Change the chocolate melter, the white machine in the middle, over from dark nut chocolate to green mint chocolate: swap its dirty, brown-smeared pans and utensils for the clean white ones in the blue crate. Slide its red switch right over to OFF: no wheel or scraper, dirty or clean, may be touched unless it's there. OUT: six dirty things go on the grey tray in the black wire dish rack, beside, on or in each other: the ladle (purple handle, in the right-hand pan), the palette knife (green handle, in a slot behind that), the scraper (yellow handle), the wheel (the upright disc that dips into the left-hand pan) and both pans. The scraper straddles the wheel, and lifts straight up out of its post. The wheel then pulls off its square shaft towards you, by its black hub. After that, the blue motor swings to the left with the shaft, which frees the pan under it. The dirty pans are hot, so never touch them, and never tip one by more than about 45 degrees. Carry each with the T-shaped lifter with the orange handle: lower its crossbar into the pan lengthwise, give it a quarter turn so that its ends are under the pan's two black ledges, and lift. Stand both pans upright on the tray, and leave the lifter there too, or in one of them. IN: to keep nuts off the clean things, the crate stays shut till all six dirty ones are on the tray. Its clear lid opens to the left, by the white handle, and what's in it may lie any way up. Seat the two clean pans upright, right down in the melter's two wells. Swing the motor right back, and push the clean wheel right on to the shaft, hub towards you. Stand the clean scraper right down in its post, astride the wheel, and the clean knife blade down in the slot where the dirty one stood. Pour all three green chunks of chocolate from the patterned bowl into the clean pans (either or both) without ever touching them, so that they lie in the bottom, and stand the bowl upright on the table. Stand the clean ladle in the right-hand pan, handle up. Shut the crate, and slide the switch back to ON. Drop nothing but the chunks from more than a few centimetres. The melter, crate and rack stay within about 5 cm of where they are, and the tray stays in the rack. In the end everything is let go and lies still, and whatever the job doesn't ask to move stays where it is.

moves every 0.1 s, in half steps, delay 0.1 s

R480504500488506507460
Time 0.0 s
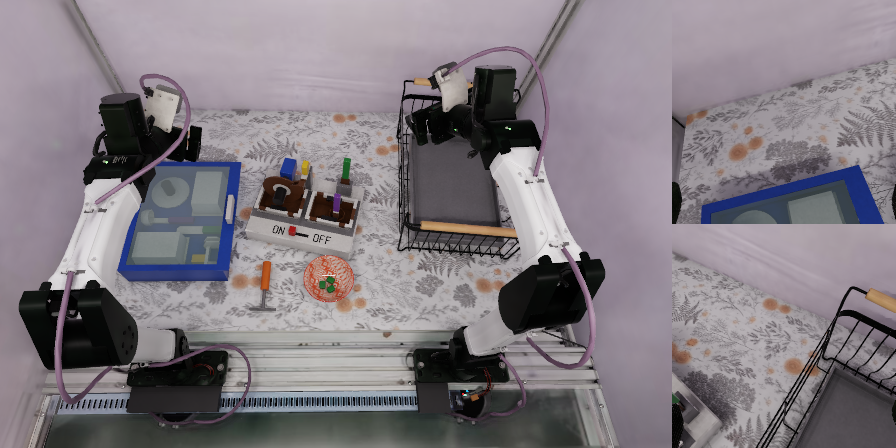C560 R554649406466555576588491546093 L425657401506548587596520482095

R460508500477514512460
R440518502467520516464
R418520500463522517488
R442514495472520513493
R448520491473524510500
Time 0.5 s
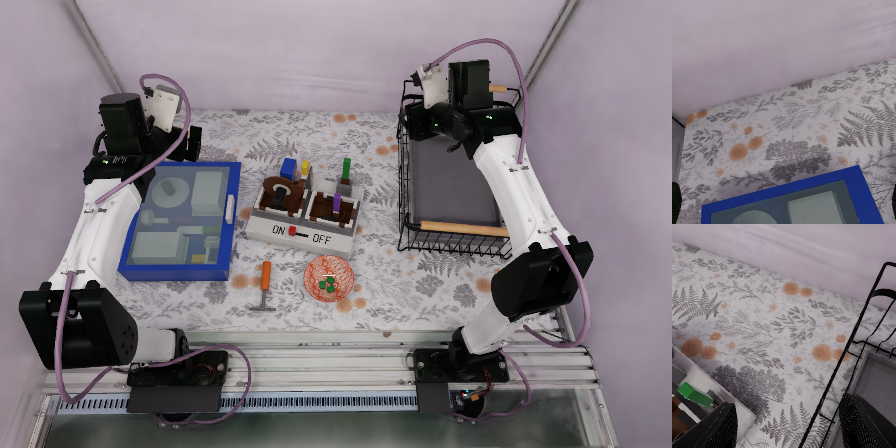C560 R543654407465565568591505541044 L425657401506548587596520482095

R449526488472528509500
R450518492476526508500
R436524487475526506500
R440530482475528503500
R444528481477528502500
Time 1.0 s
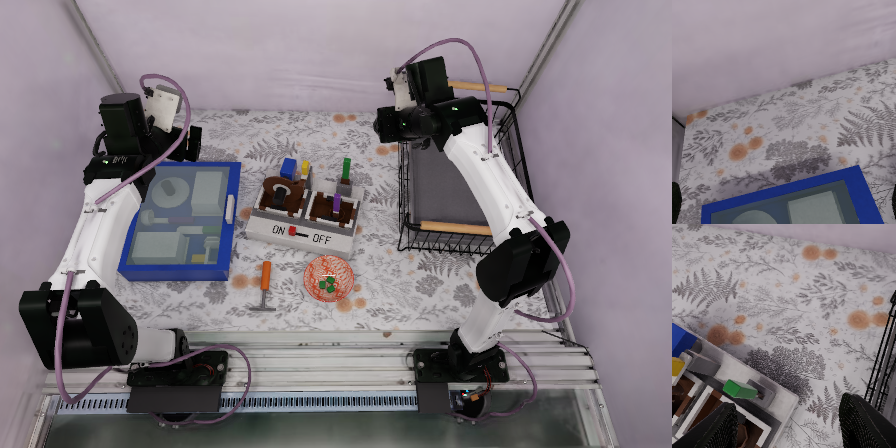C560 R530662404471576558595515527044 L425657401506548587596520482095

R439528475480528500500
R441530474480530500500
R444528474483530497500
R440528469485530496500
R442532465488532494500
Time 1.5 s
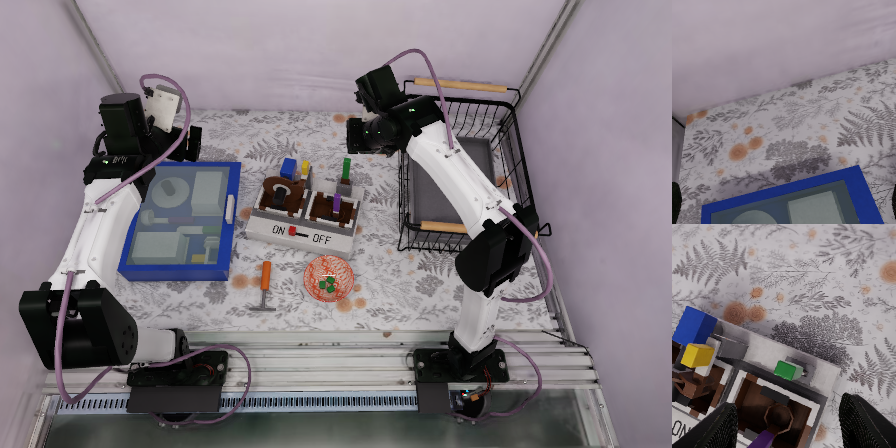C560 R517669399478583551597517515044 L425657401506548587596520482095

R447530465490532493500
R449528461491532492500
R449526461494532492500
R454526462497530490500
R455528456499530488500
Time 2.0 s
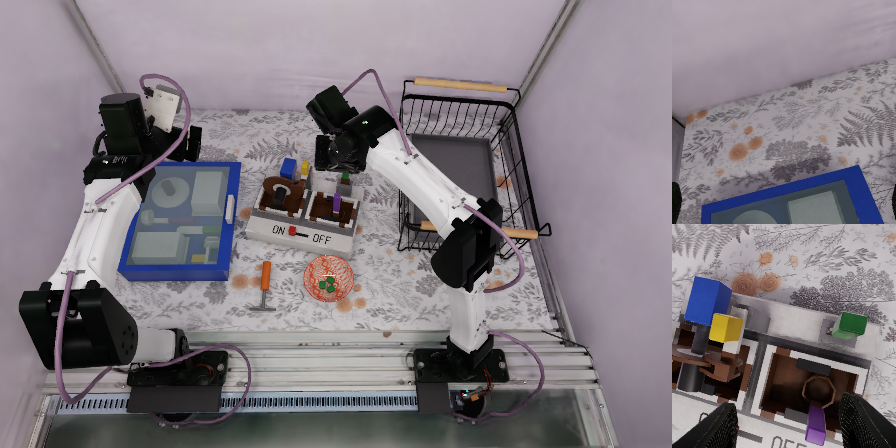C560 R504677390488588547599514501044 L425657401506548587596520482095

R456528453502530486500
R460524455503530488500
R458524454508528487500
R460524450511528487500
R464522452513526488500
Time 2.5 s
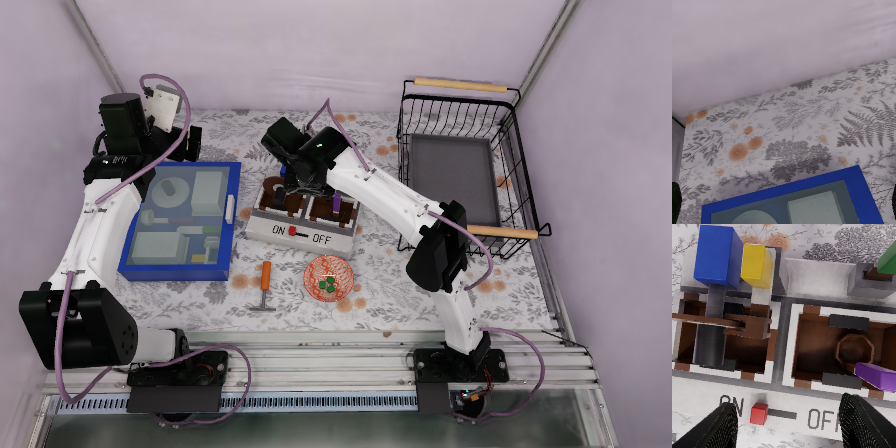C560 R492685380498589546599508489044 L425657401506548587596520482095

R465522449515524487500
R470518453516522488500
R476514461516520488500
R486510468516516488500
R497500482515514489500
